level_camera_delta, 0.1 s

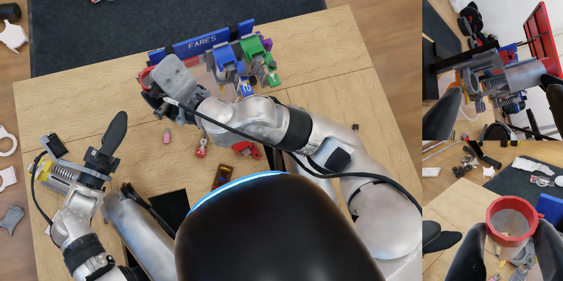R -99 542 223, -71 46 53, 63 8 77, 38. L -175 596 172, 39 -4 92, 32 -93 -17, 83. Camera 942, 0 97 22, 100 0 0

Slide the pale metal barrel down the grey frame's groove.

R492499501505500495462 L497494502502500500501
